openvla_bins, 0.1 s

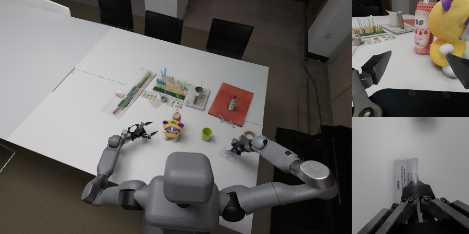R 392 237 1305, -28 29 92, 46 -79 39, 8. L -158 74 1375, 85 -34 40, 50 74 -45, 87. Camera 1289, 2 -54 -84

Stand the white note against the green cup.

120 120 127 141 128 124 0 128 128 128 128 128 128 253
